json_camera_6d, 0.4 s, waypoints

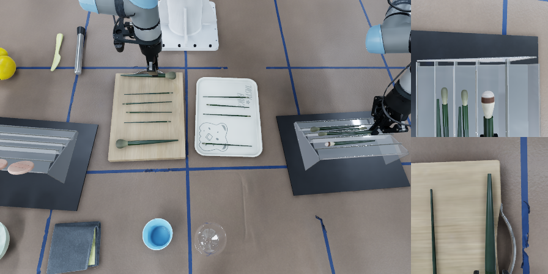R -176 -231 918, -6 41 91, -3 -91 40, 29. L 503 -20 784, -4 59 81, 11 81 -58, 10. Camera 808, 6 -41 -91
{"right": {"position": [-0.176, -0.231, 0.918], "rotation": [-0.998, 0.001, -0.069, -0.029, -0.914, 0.405], "gripper": 0.029}, "left": {"position": [0.503, -0.020, 0.784], "rotation": [0.993, -0.064, 0.095, 0.108, 0.806, -0.583], "gripper": 0.010}}

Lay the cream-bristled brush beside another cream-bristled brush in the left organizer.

{"right": {"position": [-0.176, -0.225, 0.934], "rotation": [-0.997, 0.008, -0.071, -0.036, -0.914, 0.404], "gripper": 0.029}, "left": {"position": [0.499, -0.010, 0.798], "rotation": [0.993, -0.064, 0.095, 0.108, 0.806, -0.583], "gripper": 0.000}}
